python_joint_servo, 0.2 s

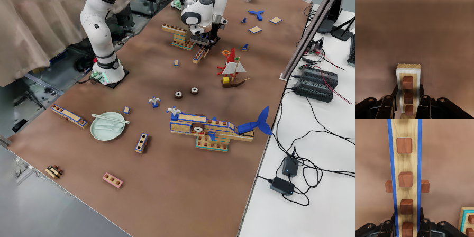R joints 58 31 -12 -114 25 150 114, 426 -49 55, 0 18 -98, -100 -6 -1, 32. L joints -63 36 14 -115 -63 155 -88, 423 43 14, 0 -37 -93, 100 5 -2, 32. Camera 838 -1160 901, -28 50 -82, 88 48 -1
right.servo_j([1.015, 0.540, -0.203, -1.993, 0.437, 2.610, 1.994])
right.gripper.move(0.032)
left.servo_j([-1.102, 0.630, 0.253, -2.002, -1.094, 2.698, -1.539])
left.gripper.move(0.032)

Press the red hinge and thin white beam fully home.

right.servo_j([1.014, 0.542, -0.202, -1.996, 0.440, 2.623, 1.991])
right.gripper.move(0.052)
left.servo_j([-1.093, 0.629, 0.242, -2.003, -1.107, 2.707, -1.524])
left.gripper.move(0.052)
